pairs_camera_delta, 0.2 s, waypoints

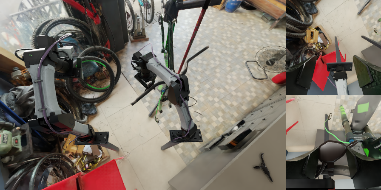R 42 -77 904, 1 36 93, 73 -64 24, 62. L -375 -98 700, 0 0 100, 100 1 0, 87. Camera 1908, 1 -46 -89

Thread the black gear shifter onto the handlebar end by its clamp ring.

R: position x=+6 y=+5 z=+3 rotation rx=-1.2 ry=+1.3 rz=-0.6 grip=-40 | L: position x=+0 y=+0 z=+0
